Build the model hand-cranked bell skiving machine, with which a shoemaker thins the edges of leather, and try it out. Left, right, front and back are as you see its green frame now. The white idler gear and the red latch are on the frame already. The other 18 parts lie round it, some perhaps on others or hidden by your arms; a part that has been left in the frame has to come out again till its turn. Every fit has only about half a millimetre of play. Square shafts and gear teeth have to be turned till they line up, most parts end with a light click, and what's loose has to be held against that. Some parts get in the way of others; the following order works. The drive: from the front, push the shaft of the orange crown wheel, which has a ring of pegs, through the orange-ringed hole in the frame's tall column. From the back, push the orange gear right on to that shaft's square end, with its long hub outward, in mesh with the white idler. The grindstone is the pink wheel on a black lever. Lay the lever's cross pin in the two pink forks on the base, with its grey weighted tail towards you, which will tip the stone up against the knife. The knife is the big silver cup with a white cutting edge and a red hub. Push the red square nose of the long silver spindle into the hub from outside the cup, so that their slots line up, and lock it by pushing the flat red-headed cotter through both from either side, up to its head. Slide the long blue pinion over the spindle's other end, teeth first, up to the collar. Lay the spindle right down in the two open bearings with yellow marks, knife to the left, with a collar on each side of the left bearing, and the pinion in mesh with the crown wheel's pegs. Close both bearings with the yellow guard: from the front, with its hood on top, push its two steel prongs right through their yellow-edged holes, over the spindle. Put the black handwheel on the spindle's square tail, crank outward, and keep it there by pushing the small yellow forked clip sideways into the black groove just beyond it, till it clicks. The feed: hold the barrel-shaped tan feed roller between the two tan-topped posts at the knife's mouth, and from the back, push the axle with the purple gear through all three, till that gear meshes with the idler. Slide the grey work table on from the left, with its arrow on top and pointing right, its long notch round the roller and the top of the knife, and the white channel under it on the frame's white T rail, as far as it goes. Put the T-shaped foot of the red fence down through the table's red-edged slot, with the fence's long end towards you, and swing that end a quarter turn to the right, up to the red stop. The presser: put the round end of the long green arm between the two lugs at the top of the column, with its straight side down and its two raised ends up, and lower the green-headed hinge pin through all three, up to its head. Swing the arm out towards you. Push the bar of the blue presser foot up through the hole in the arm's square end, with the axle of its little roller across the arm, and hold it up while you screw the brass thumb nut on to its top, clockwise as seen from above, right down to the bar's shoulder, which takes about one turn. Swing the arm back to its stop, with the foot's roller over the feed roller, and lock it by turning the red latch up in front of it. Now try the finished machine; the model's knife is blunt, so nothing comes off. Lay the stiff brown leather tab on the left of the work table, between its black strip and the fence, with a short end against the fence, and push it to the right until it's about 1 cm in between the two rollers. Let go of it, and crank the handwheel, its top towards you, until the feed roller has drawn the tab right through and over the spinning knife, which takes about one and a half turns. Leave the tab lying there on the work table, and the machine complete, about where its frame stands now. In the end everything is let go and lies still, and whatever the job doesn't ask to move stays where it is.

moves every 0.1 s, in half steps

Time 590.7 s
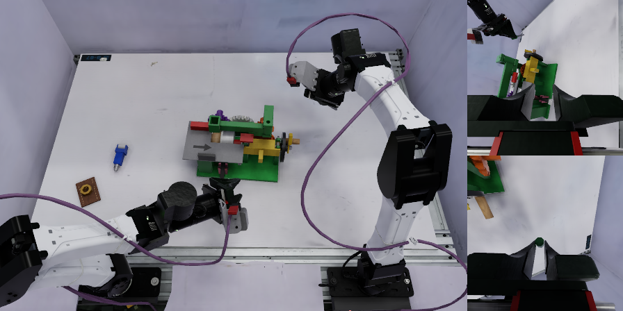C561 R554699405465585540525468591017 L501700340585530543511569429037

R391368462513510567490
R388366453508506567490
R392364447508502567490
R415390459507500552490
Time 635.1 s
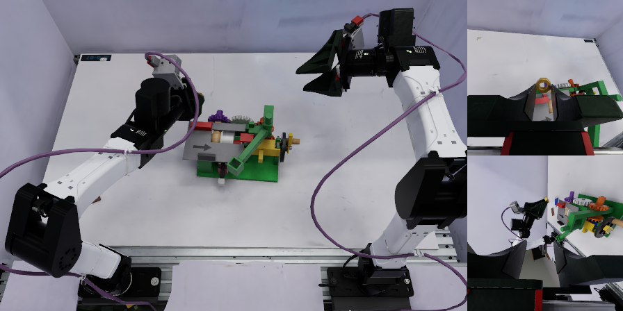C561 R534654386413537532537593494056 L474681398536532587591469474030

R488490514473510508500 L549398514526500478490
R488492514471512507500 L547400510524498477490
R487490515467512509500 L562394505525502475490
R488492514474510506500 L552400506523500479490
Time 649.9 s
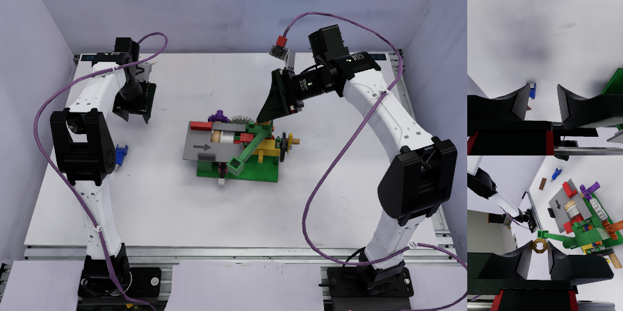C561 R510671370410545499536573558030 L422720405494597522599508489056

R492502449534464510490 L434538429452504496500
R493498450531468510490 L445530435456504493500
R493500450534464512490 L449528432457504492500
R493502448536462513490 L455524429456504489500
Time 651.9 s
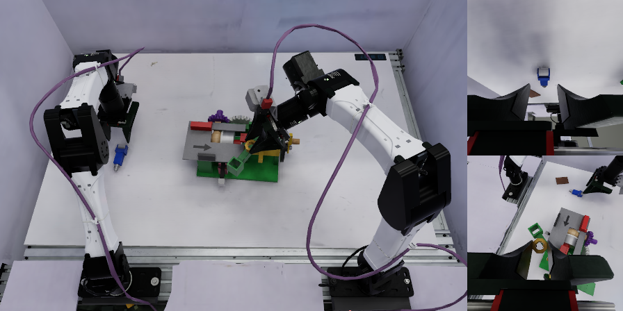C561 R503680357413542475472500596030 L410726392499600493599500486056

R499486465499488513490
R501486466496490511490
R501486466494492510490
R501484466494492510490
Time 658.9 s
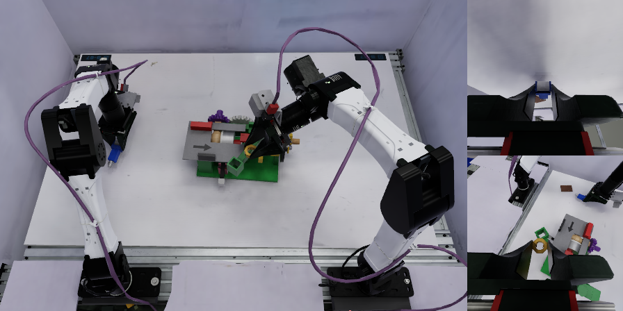C561 R503678353412537470467499594030 L409732389499600494596500473030

L515498485498560503490
L516506488498562503490
L510510490500562504490
L508506493503562504490
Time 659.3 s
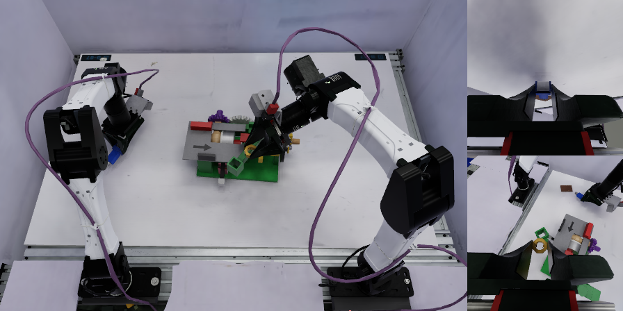C561 R503678353412537470467499594030 L411731386497600493585498448030

L508504498503562504490
L511502501504562505490
L512504502503562504490
L513508501503564504490
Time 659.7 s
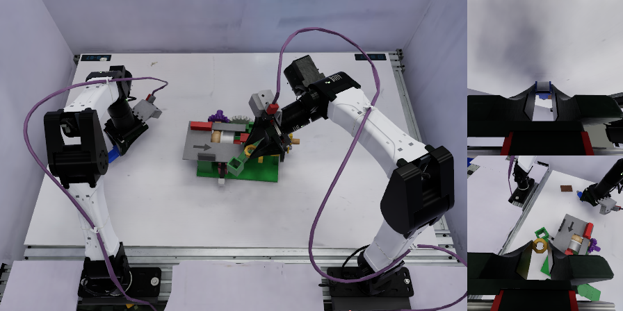C561 R503678353412537470467499594030 L412730385495600494568499426030

L513508501503564504490
L512508500502564505490
L513506501502562505490
L515508502502562505490
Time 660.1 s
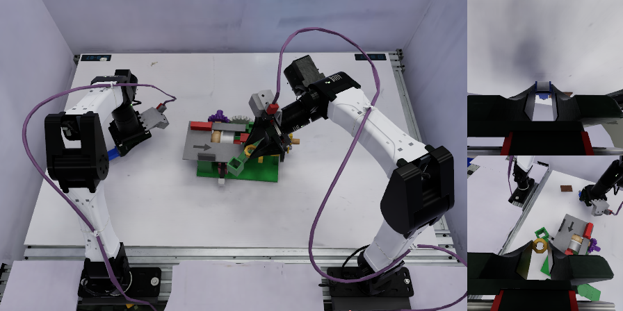C561 R503678353412537470467499594030 L413730384494600496545499411030

L516510500502560505490
L513518501502550505490
L510526503503540504490
L506530506503526504490
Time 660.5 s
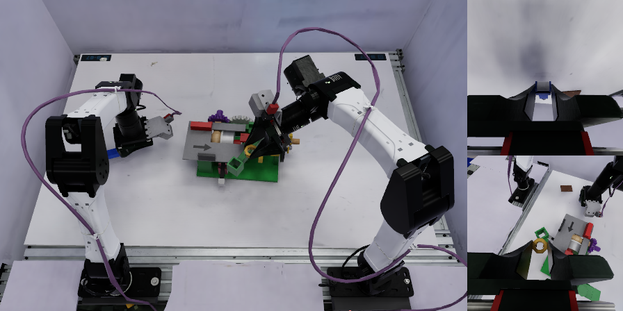C561 R503678353412537470467499594030 L415731383493600497524499403030

L504532505501516503490
L506530506503510504490
L505532503501508503490
L505536498501506503490
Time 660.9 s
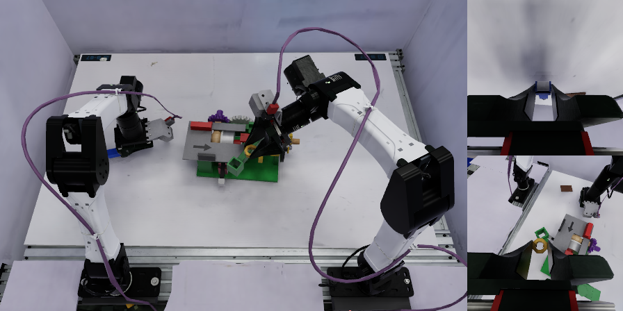C561 R503678353412537470467499594030 L415733384492600499520501402030

L506538497
L506534497
L506530497
L506526497
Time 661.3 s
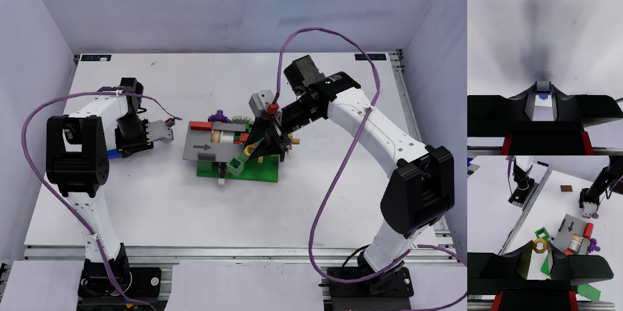C561 R503678353412537470467499594030 L415734385493600501520502402030

L506526494
L506526494496502503490
L507526492495502504490
L506524494494502503490
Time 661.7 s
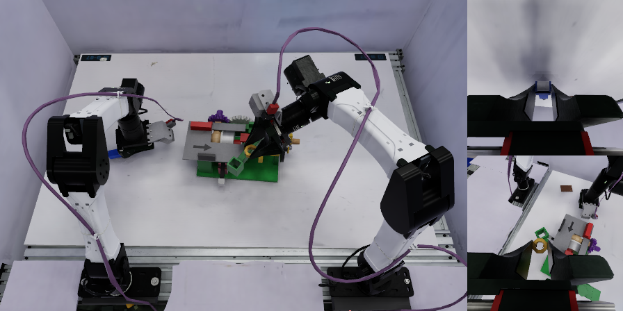C561 R503678353412537470467499594030 L415735385492600501519502402030

L503520495
L500518496
L497510496
hold
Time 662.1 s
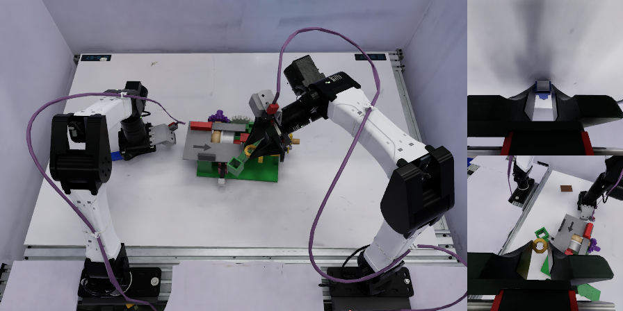C561 R503678353412537470467499594030 L415738384491600498518500402030

hold
hold
L498498499500500500523
L498500499500500500523
L498500499500500500522
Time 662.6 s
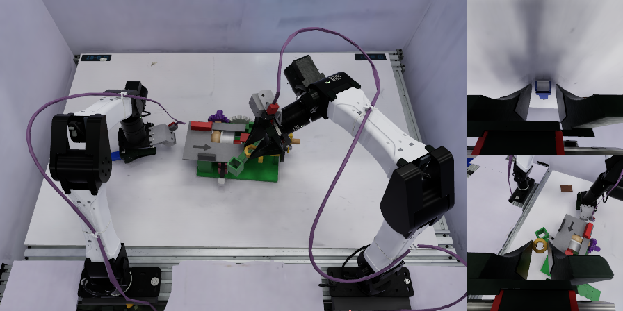C561 R503678353412537470467499594030 L415738384491600499518500402051

hold
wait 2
L506486501
L511474501
L515454502
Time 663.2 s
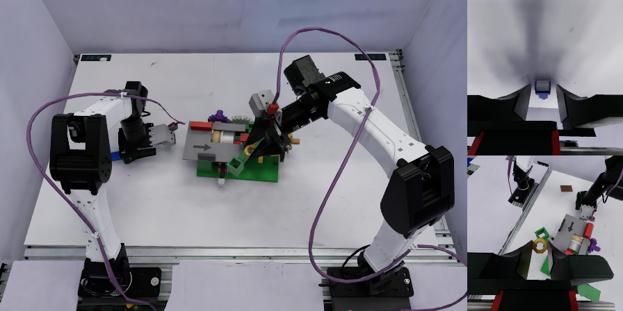C561 R503678353412537470467499594030 L415737383490600498518499402052

L520434505
L518432505504484497500
L511436501506470497500
L500448491507456495500
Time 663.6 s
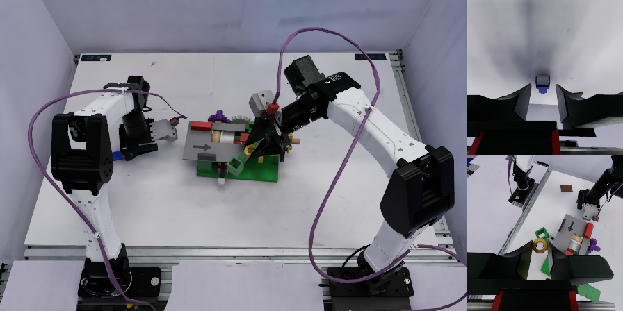C561 R503678353412537470467499594030 L417733384490599496523498403052

L497456485507446495500
L498456487509442491500
L496458491510438490500
L497458494510436490500
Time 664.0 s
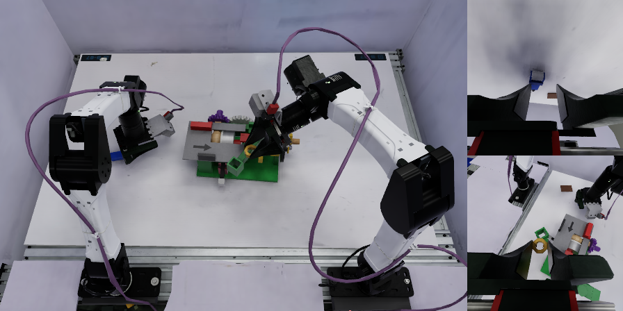C561 R503678353412537470467499594030 L416732380491599494545498411052

L500458496510436490500
L503458495510436490500
L506460494511436488500
L506460494510436490500
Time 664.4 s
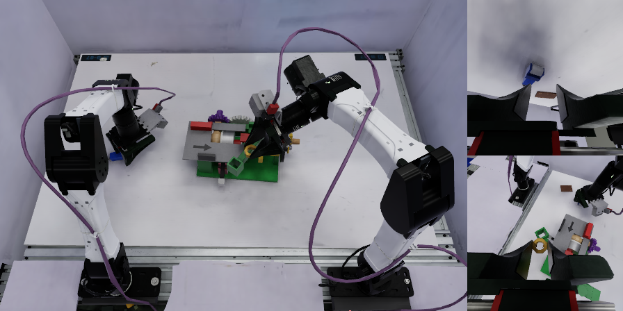C561 R503678353412537470467499594030 L415731378494600493568499426052

L506458497510434490500
L508458498510436490500
L509458500510434490500
L511460501510436490500
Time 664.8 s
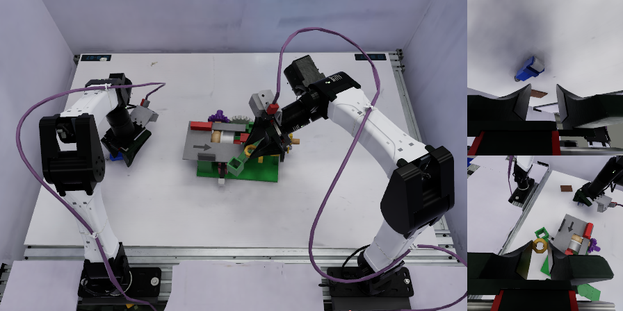C561 R503678353412537470467499594030 L414730376498600492585498448052

L510458503510436490500
L510458506510436490500
L510458506510434490500
L511458509510434490500
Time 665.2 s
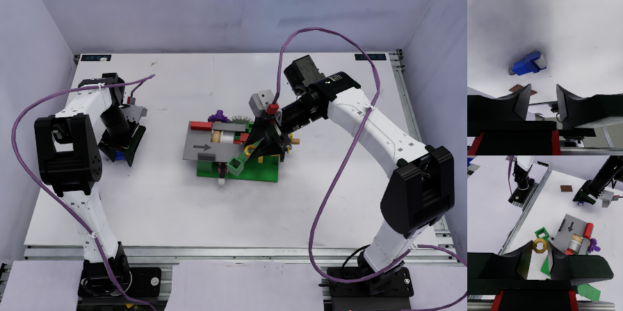C561 R503678353412537470467499594030 L414729375501600492596497474052

L511458509510434490500
L512460511509436489505
L512460511509436489505
L513460514508436491500
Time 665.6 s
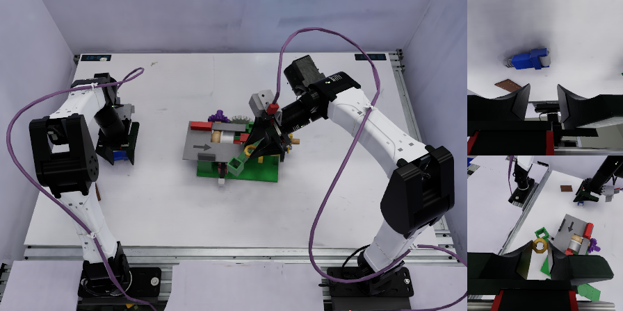C561 R503678353412537470467499594030 L415729374505600493600495502056

L513462514508436491500
L512462516508436491500
L511464518508436491500
L508464518508434491500
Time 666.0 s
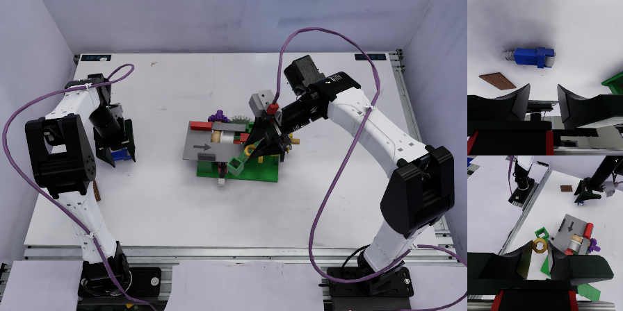C561 R503678353412537470467499594030 L415729374508599493596494529056

L510464519508434491500
L509466521506436490500
L509468521505436491500
L507472520505436491500
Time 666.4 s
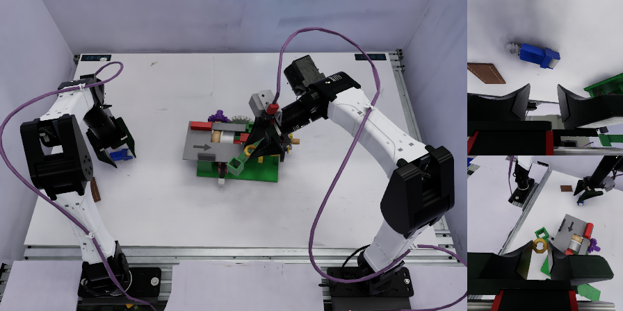C561 R503678353412537470467499594030 L415728375512599495584493554056

L506474522503436490500
L506476522503436490500
L503478523503436490500
L503480523503436490500
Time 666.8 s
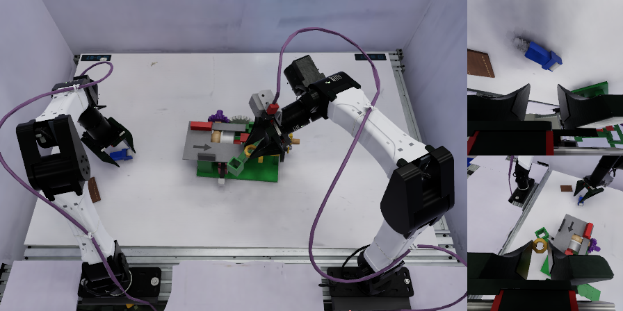C561 R503678353412537470467499594030 L415728377515599496566493575056

L502482522501436489500
L501482523501436489500
L500480525501436489500
L498482524501436489500
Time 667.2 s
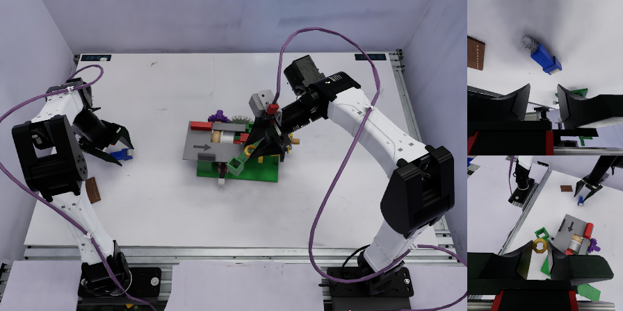C561 R503678353412537470467499594030 L414728378518598498542495591056

L498482524500436488500
L495482525499436490500
L494482527499436490500
L493484526499436490500
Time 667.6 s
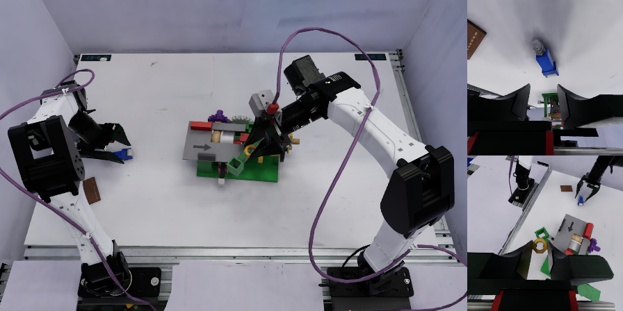C561 R503678353412537470467499594030 L413729380521598499516497599056

L491486525498436487500
L490484522499442490500
L492482523499448490500
L496482519502464492500
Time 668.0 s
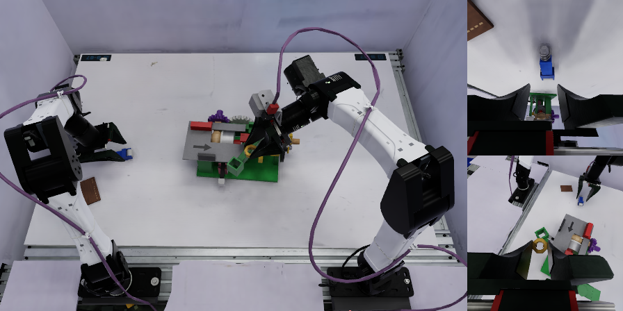C561 R503678353412537470467499594030 L411729382523597501491501600056

L500480516504476493500
L500482512506484494500
L501480510505490496500
L501480507506492497500
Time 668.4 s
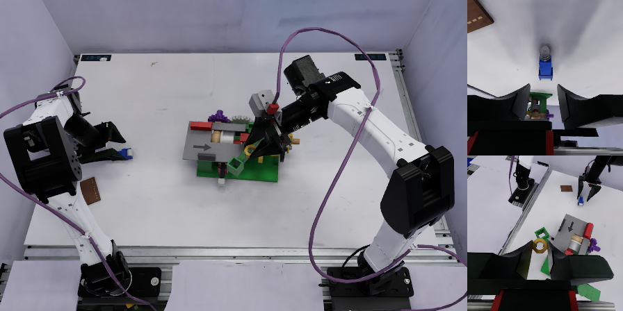C561 R503678353412537470467499594030 L411729383524597502485502599056

L501480507506494497500
L501480507506494497500
L499482506505496498500
L500488504
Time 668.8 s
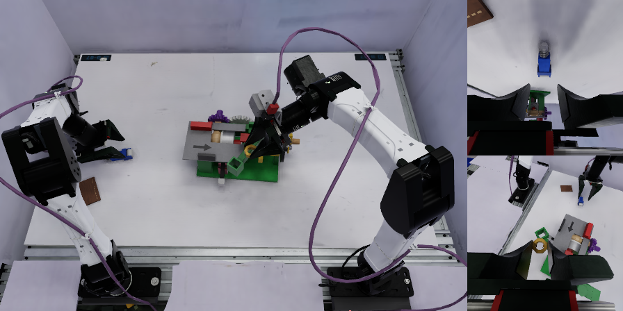C561 R503678353412537470467499594030 L411727383525597505482500598056

L501496503
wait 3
L510514499497502498500
L523524497495504497500
L523524497495504497500
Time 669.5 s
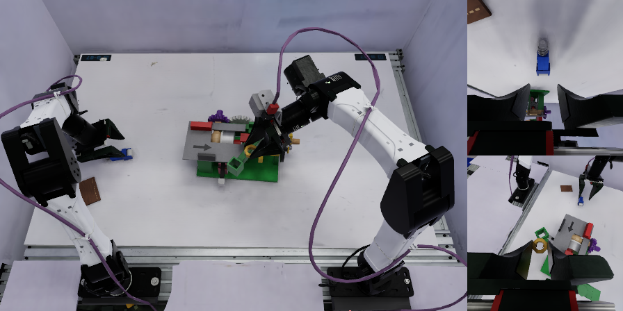C561 R503678353412537470467499594030 L412727384525597506482499598056

L521526496493504496500
L518524496493504496500
L515524497495504497500
L514524496495502497500
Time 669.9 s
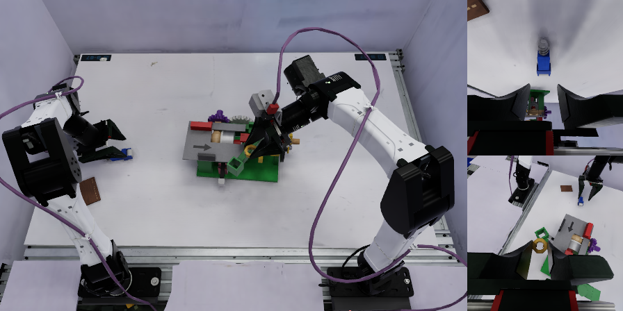C561 R503678353412537470467499594030 L412727384526596506482499598056

L515524494494502499500
L515522494492502498500
L513526498494504499500
L511530501498504499500
